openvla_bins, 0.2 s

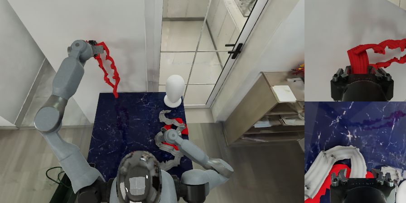R 82 263 1352, -14 13 98, -22 -97 10, 69. L -351 -347 1087, -3 -37 93, 6 92 38, 40. Camera 1344, 0 -55 -84

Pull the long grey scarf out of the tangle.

127 129 137 128 128 128 170 128 128 128 128 128 128 0
